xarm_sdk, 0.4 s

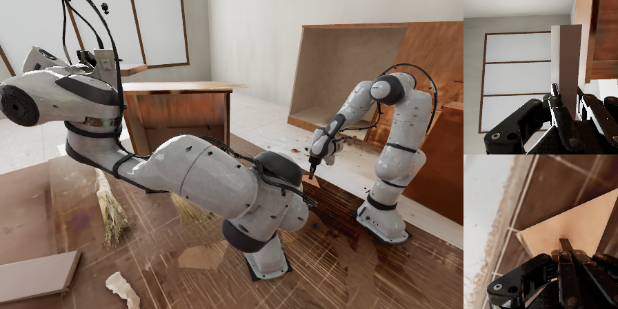R 369 -188 15, -6 4 -100, -75 66 7, 0. L 216 799 722, 99 -12 0, 0 0 -100, 21. Camera -522 578 823, 83 -21 -51, -25 -97 0
right.set_servo_cartesian([369.4, -187.6, 14.6, 175.9, -0.3, -131.2])
right.set_gripper_position(0)
left.set_servo_cartesian([215.7, 799.4, 722.0, -90.3, 0.0, -96.8])
left.set_gripper_position(200)

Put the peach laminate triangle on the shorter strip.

right.set_servo_cartesian([378.6, -199.2, 13.6, 175.9, -0.3, -131.6])
left.set_servo_cartesian([215.8, 799.4, 722.1, -90.3, 0.0, -96.8])
left.set_gripper_position(0)
